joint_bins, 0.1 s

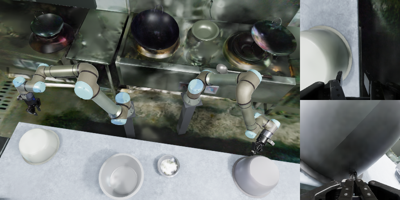R joints -52 -40 94 -146 -159 -137, -588 -612 49, -57 74 -35, 39 62 68, 0. L joints 161 -66 79 -100 -75 -176, 8 971 219, -26 2 -96, 89 -38 -25, 43. Camera -896 258 1676, 50 -10 -86, -19 -98 0

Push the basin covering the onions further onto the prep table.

127 129 125 132 128 130 0 128 128 128 128 128 128 125
